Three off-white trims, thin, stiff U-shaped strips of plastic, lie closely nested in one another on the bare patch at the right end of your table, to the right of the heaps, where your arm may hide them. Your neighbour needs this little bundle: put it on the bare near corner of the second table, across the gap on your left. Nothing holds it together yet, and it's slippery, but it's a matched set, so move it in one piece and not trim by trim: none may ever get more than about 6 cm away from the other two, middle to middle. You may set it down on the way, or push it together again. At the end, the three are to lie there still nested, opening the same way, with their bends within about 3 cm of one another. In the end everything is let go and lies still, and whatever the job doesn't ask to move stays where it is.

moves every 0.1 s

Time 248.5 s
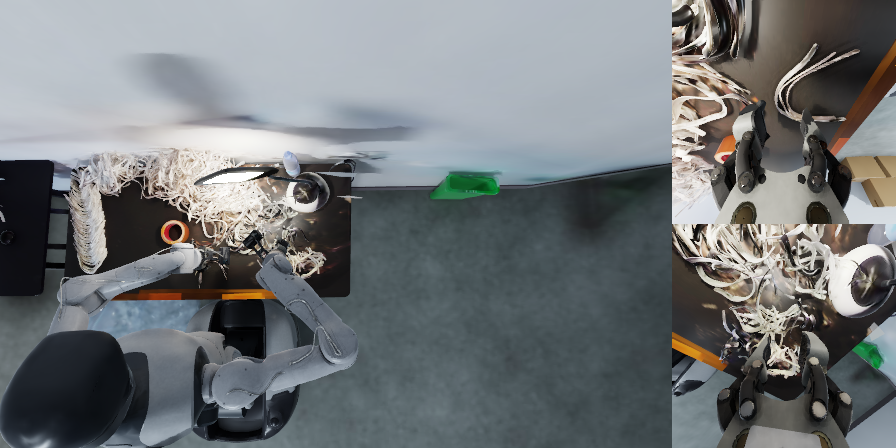C584 R445840265488590541570479568040e503752187 L368867251501600500499500400045e298786222

L499500503
hold
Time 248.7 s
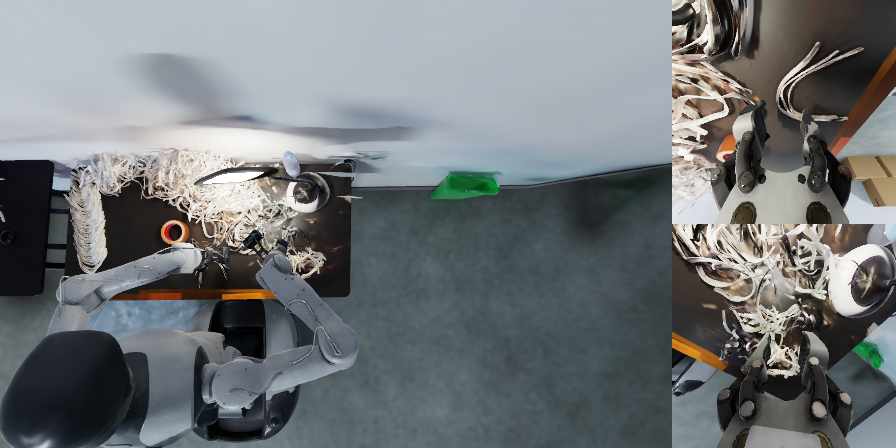C584 R445840265488590541570479568040e503752187 L368867251500600500498500400045e298785223

hold
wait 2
L500503500500497500500
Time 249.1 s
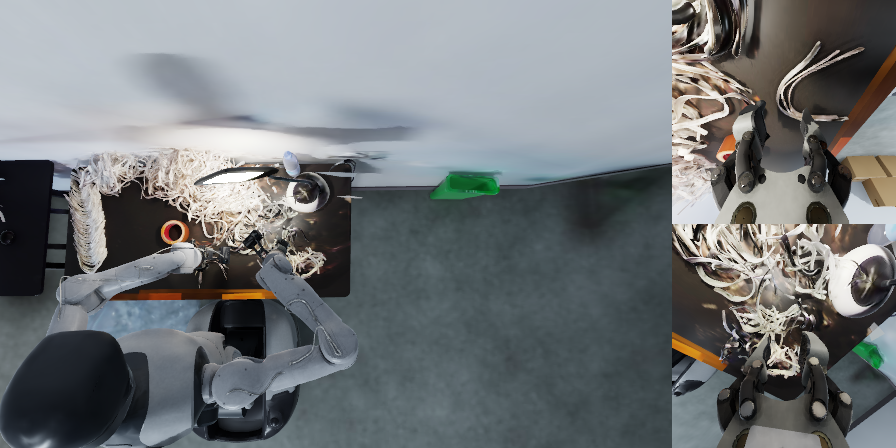C584 R445840265488590541570479568040e503752187 L368867251500600500499500400045e298785223

L499505499500494500500
L499505499500495500500
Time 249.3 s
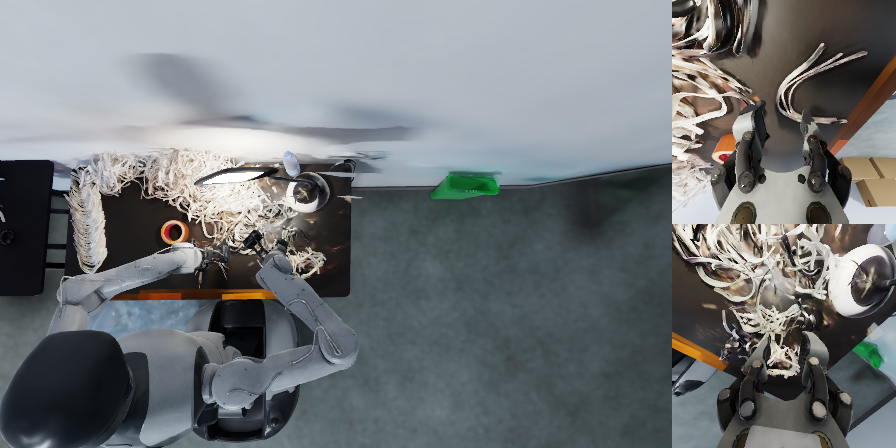C584 R445840265488590541570479568040e503752187 L368868251500600500503500400045e298785223

L499506499500495500500e500492506
L499507500500494500500e500491507
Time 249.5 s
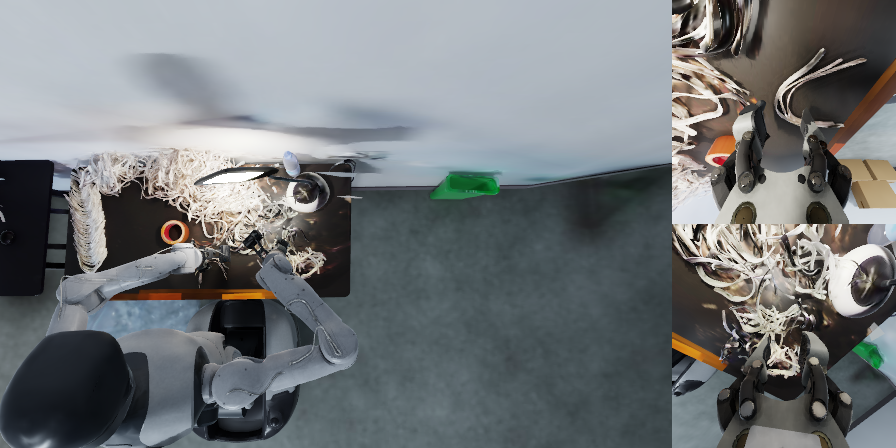C584 R445840265488590541570479568040e503752187 L368869251501600500508500400045e298784223

L497504502500497501500
L499505500
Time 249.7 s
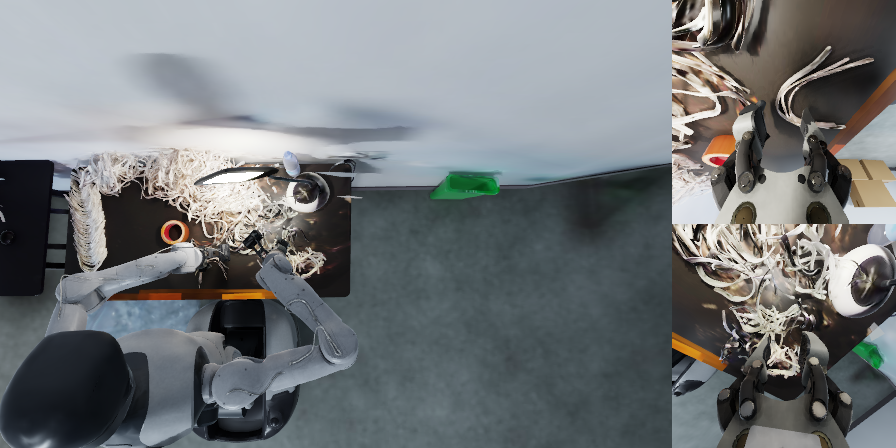C584 R445840265488590541570479568040e503752187 L368870251500600500509500400045e298783224

L500506500
L499507500e501494505
